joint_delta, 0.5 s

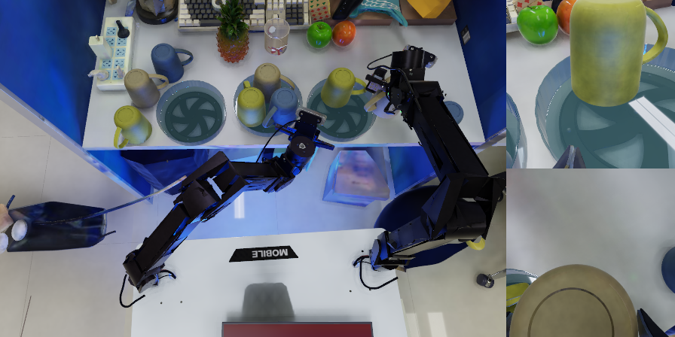R joints -3 92 69 -29 17 23, 422 -378 155, 55 -35 -76, -53 -85 1, 77. L joints -59 139 80 44 -29 -7, 397 -170 54, 85 -46 -25, -47 -88 3, 0. Camera -35 27 925, 32 -2 -95, -7 -100 0

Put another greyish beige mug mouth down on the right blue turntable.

R508433404582323265488 L501498497486507501500
